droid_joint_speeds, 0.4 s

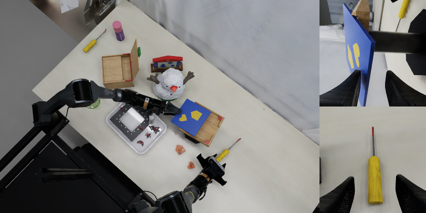R joints -24 109 -31 -23 -40 8, 383 -414 63, 81 -9 -58, -11 -99 -1, 50. L joints -37 136 -77 37 -57 66, 413 -130 129, 41 -91 -5, -4 4 -100, 31. Camera 170 -243 1273, 18 16 -97, 67 -74 0

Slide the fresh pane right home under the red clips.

[0.00, 0.00, 0.00, 0.00, 0.00, 0.00, 0.50, 0.06, -0.16, -0.12, 0.40, 0.42, -0.31, 1.00]
